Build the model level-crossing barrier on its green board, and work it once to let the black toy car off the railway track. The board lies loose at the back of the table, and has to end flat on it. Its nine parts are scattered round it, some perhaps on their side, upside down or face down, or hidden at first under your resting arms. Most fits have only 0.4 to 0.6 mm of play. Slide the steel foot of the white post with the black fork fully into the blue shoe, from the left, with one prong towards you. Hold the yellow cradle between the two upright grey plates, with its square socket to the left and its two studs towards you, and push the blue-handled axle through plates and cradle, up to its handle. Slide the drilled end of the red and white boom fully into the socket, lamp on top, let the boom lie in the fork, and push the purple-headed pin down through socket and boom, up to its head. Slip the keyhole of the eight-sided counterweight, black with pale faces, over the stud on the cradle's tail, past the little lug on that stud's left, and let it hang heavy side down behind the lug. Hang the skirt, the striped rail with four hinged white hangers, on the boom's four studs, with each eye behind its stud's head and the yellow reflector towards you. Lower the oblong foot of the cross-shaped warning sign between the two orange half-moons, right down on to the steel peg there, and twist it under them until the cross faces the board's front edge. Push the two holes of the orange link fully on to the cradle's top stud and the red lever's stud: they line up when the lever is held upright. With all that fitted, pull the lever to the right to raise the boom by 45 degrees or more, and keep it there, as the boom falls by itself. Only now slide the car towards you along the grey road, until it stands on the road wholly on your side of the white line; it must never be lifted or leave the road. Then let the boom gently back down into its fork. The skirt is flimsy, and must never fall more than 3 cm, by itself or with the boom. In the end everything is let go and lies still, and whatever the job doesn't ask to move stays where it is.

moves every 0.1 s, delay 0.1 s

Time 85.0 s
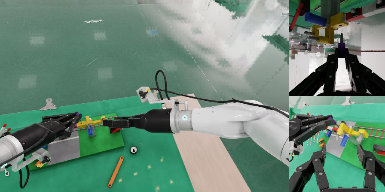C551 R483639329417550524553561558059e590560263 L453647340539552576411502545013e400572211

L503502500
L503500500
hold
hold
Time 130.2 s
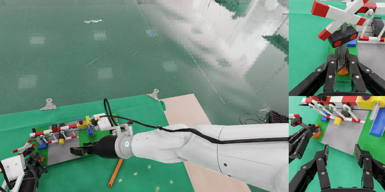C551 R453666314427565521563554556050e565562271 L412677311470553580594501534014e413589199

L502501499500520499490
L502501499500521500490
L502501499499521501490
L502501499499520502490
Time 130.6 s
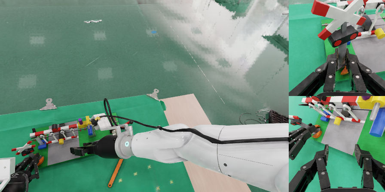C551 R453666314427565521563554556050e565562271 L412677311494552585600498509014e400580193

L502501499500517503490
L502501499500515504490
L502501499500512503490
L501500500500509502490
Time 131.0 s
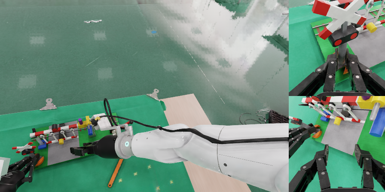C551 R453666314427565521563554556050e565562271 L413677311514553584599498485014e396574197

L501500500500505502490
hold
hold
hold
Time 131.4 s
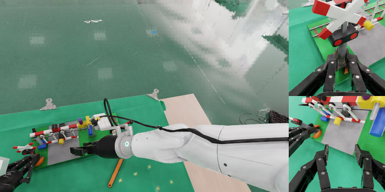C551 R453666314427565521563554556050e565562271 L413677311518553583598499479014e396573199

hold
L500500500500500500519
L500500500500500500519
L500500500500500500517
L500500500500500500505
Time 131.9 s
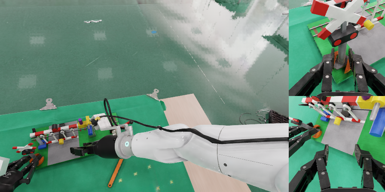C551 R453666314427565521563554556050e565562271 L413677311518553583598499479029e396573199

hold
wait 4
L500498498
L499496495
L496494491
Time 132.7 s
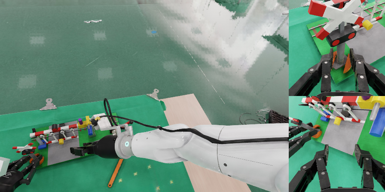C551 R453666314427565521563554556050e565562271 L414677310518553583598499479032e395572199

L494493487
L494490484
L493488481
L501489479499497498500
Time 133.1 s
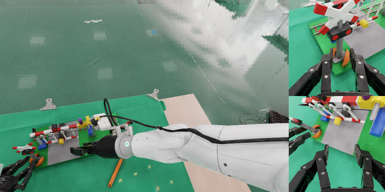C551 R453666314427565521563554556050e565562271 L413673305518553583598500479032e391569194

L509492478497496496500
L531498481497497494500
L543502486498499494500
L557507487499501494500
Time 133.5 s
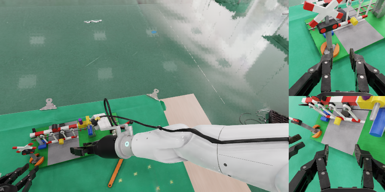C551 R453666314427565521563554556050e565562271 L418670298518554582598497481032e388566187

L560508489500502496500
L562508490502503497500e520528490
L562507491502503497500e524530490
L562508489503504499500
